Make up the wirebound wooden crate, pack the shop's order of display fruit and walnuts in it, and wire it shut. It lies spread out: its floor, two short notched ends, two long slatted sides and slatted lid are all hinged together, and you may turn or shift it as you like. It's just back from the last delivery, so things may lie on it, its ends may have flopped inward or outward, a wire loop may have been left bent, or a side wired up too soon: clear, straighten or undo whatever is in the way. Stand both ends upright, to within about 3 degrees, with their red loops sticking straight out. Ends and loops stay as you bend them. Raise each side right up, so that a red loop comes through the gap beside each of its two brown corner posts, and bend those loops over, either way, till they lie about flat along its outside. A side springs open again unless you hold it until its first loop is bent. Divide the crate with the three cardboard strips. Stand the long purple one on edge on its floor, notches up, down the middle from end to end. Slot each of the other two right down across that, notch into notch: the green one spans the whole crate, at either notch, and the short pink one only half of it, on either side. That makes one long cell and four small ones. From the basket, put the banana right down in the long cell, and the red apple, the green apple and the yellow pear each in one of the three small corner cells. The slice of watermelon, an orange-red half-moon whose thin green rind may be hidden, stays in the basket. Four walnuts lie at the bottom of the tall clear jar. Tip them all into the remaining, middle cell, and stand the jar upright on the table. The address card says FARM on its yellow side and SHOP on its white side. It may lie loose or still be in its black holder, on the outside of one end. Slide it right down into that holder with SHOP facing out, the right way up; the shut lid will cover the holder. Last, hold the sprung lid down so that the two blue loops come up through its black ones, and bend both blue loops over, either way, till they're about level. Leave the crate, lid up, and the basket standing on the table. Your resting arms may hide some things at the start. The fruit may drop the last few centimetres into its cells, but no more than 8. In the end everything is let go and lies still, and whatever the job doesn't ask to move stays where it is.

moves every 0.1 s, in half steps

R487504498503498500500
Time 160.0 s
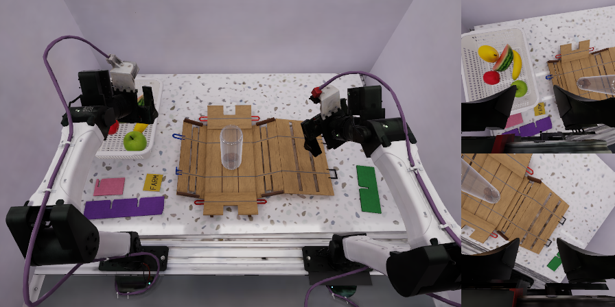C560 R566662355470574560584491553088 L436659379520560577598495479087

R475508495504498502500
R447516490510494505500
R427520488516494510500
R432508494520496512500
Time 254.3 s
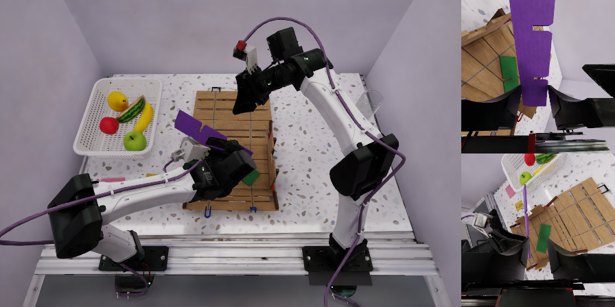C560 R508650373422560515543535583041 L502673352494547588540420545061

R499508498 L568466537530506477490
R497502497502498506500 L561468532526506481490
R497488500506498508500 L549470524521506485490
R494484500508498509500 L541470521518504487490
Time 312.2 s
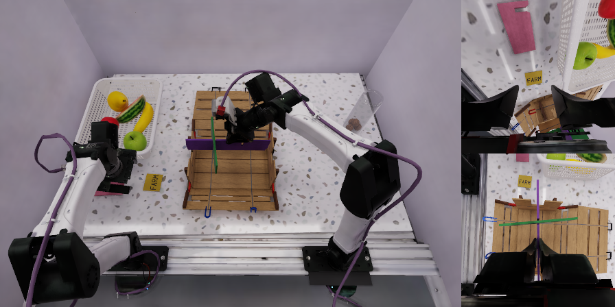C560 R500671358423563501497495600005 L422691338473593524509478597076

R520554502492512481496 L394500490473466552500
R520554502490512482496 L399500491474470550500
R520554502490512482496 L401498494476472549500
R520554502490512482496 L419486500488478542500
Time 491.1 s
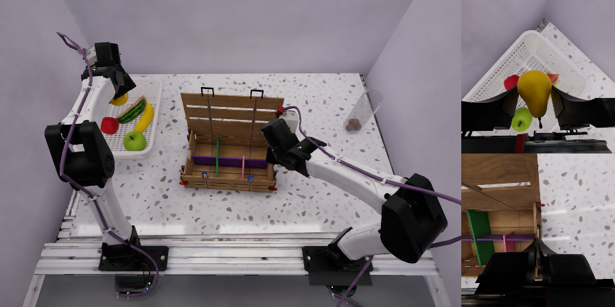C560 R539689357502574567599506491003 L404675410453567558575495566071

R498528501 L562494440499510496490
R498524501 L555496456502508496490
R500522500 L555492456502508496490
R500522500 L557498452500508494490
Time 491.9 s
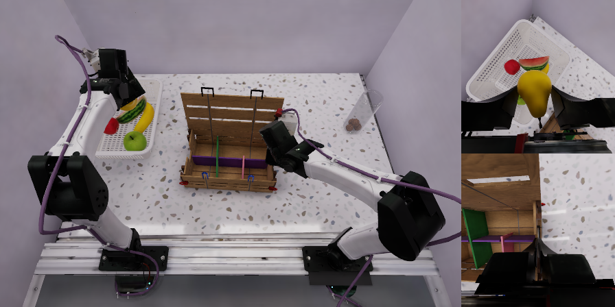C560 R539692357502574567599506491003 L418663395460564566581490558071

R500518500499500496498 L564516436495510494490
R500518500 L554520446493510495490
R502516499 L554516446493508495490
R502516499 L555520444493508495490
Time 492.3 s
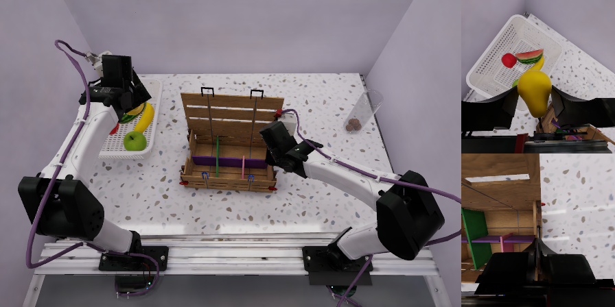C560 R539692358502574567599505491003 L425658387465562571584487553071

R502514499 L563528432490510495490
R502514499 L552530443492508496490
R502512499499500496516 L547526444492506496490
R502512499499500496516 L549528443493506498490
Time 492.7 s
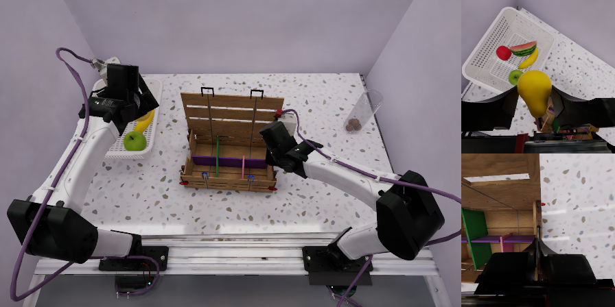C560 R539693358502574567599506491010 L435654377473561575587483545071

R502510499499500496514 L558534433490508498490
R502510499 L546536443492504499490
R502504499 L543534445492502499490
R503498497 L544538447493500501490
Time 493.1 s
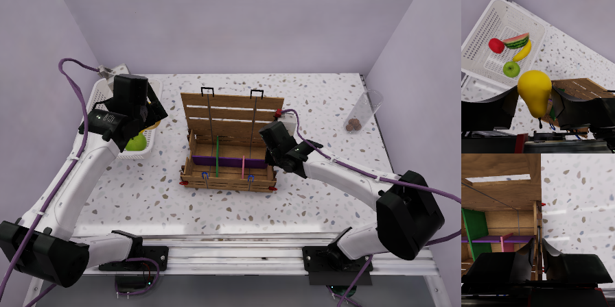C560 R539692358501574567599506492017 L444652368480560577590480539071

R503490497 L556544440490504501490
R503490497 L541544455490502501490
R502476499 L544546468491498502490
R500462500 L554556481493496504490
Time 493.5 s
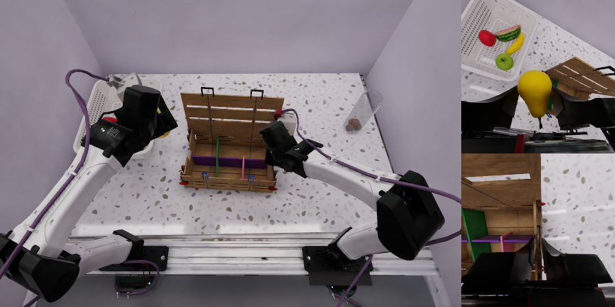C560 R539692357502575566600505492017 L452652361486559579591477533071

R501458502 L558562485491496505490
R503456497 L568572500490496506490
R506460495 L562578521490492506490
R508458494 L568586534489490509490
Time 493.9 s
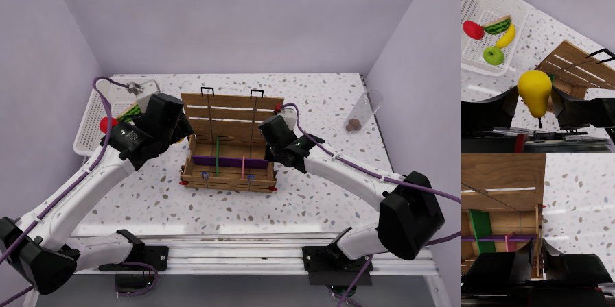C560 R538687358502575566600505492017 L463657359488561578593478531071

R506460495 L579580544492492506490
R506462495 L575566549498490504490
R506470495 L569550551504490502490
R506474495 L549534543507490499490
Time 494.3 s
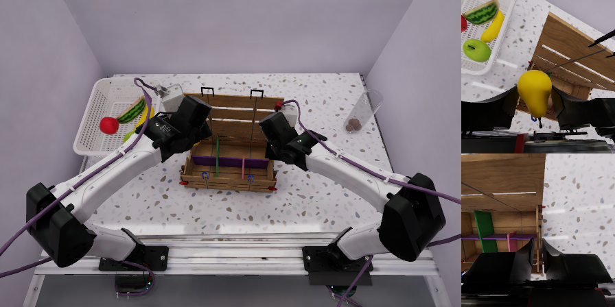C560 R539685358502575566600504492017 L473665364487564575593481531071

R505478496 L541534536506490500490
R505480496 L534536531506490500490
R504480499 L533540530504492502490
R504478499 L529544525503492503490
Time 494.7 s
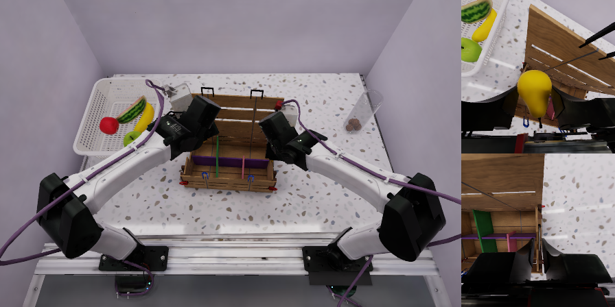C560 R539685358503576565600504492017 L478667366487563577592479532071

R504480499 L520544520501492504490
R503478500 L514544517501492504490
R503478500 L512546514501494504490
R503480500 L510544512500494506490
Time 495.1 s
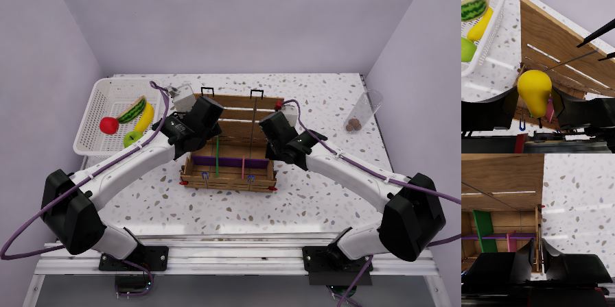C560 R539684358503576565600504492017 L480668368488562577592477533071

R503478500 L508550509499494508490
R504480499 L505560506498494510490
R503480500 L504560505496494508490
R503480500 L500560503496494508490
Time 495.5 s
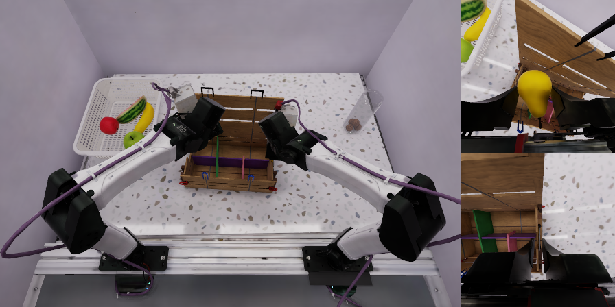C560 R539684358503576565600504492017 L480669368488561578592477532071

R503480500 L500556503495494510490
R503480500 L500554503495494510490
R503480500 L500552503495494510490
R503480500 L500552503495494510490
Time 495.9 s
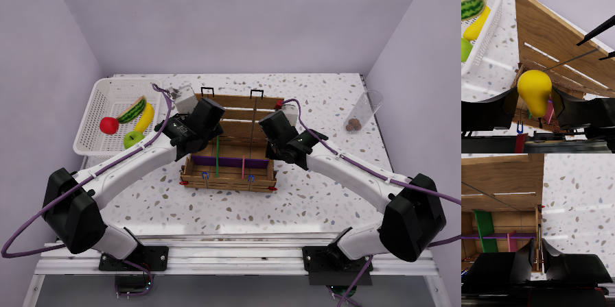C560 R539683358502575566600504492017 L481669368488561578592476533071

R504486499 L500550503495494510490
R503494497 L500550503495496510490
R503500497 L498546501495496510490
R503502497 L497536500498496507490
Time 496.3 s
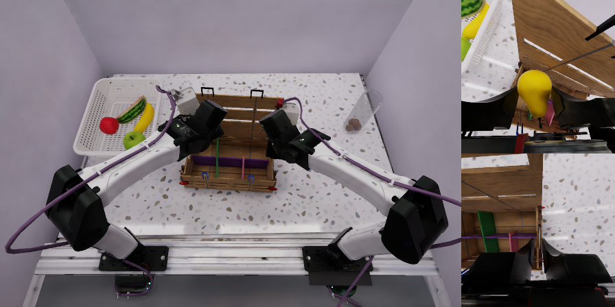C560 R539682357502575566600504492017 L481672368487562577592478533071

L498530501498496507490
L497530500498496507490
L497530500498496507490
L497530500498496507490
L497532500498498507490
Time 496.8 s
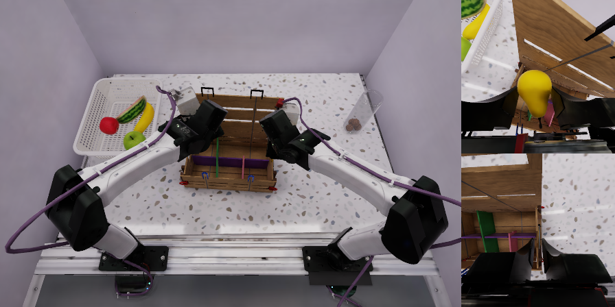C560 R539682357503575566600504491017 L481672369486562578592478534071

L497532500497498505490
L497530500497498505490
L497528500497498505490
L497528500497498505490
L497528500497498505490
L497528500497498505490
L497528500497498505490
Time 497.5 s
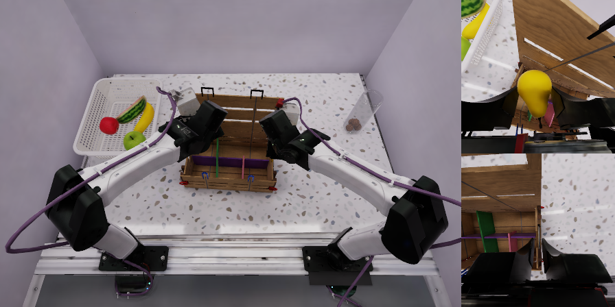C560 R539682357503575566600504491017 L481673368486562577592478534071

L497526500497498505490
L498522501497498505490
L500512500
hold
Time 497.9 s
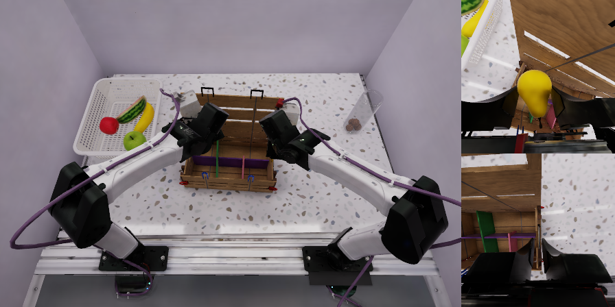C560 R539682357503575566600504491017 L480676368485563576592481534071

hold
hold
L500502500501494502490
L500502503501492502490
L500506506501482502490
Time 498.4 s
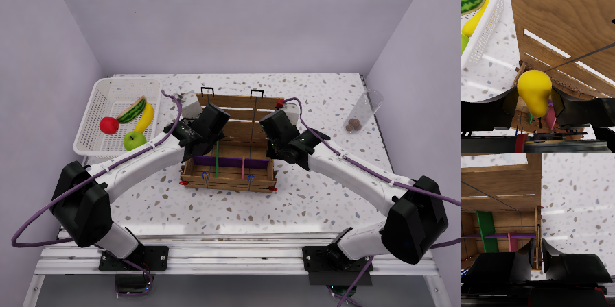C560 R539682357503575566600504491017 L481677369483562576591481536071

L498504507500476500490
L498504510500468500490
L495502510502464499490
L491510508500466500490
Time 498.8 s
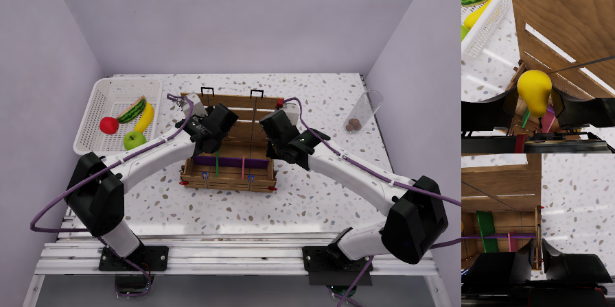C560 R539682357503575566600504491017 L482679371474563574586480548071

L487518503498472501490
L487522500500480503490
L489518499500488503490
L493512501501492502490
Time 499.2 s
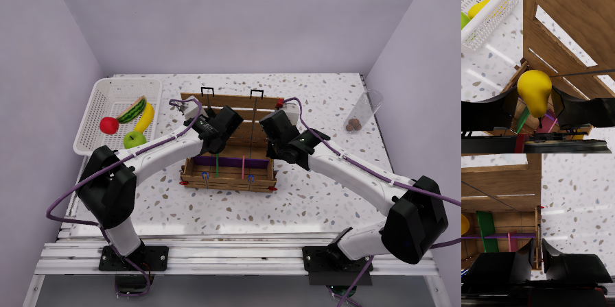C560 R539682357503575566600504491017 L481683371467563571581480555071

L492512499
L492516499
L492522499
L492524499
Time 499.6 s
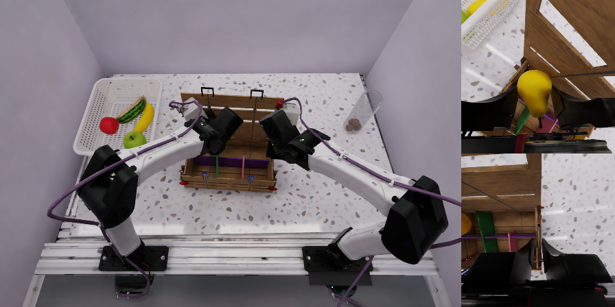C560 R539682357503575566600504491017 L481685371467563570580479556071

L493518501
L493514501
L493508501
L492506499
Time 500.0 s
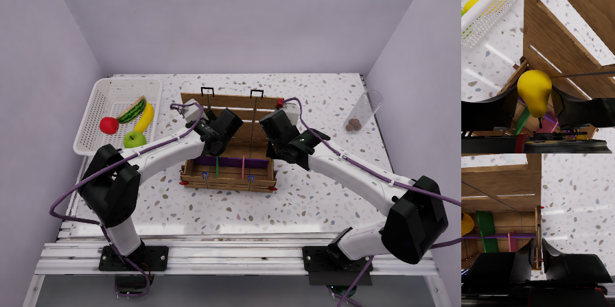C560 R539682357503575566600504491017 L481686371467563571580479556071

L490506498
L490506498
L490506498
L490506498
L490506498
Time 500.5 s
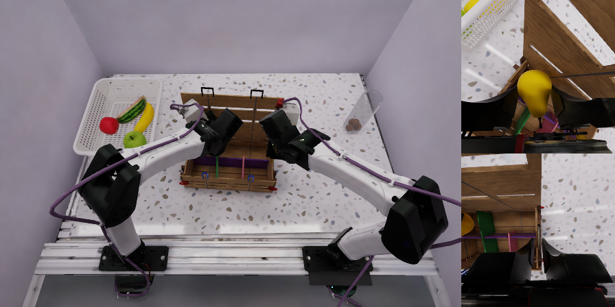C560 R539682357503575566600504491017 L481687371467562571580479556071

L493504498
L494502500
L496500498
L496500498
hold
hold
hold
L496500498
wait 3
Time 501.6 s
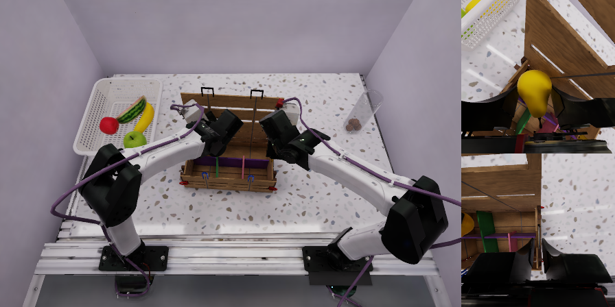C560 R539682357503575566600504491017 L481687371466562570580480556071

R511498504503500503540 L497502497
R525496508504502505540 L497506497
R554492515509506508540 L497510497
R576488522516508510532 L497516497
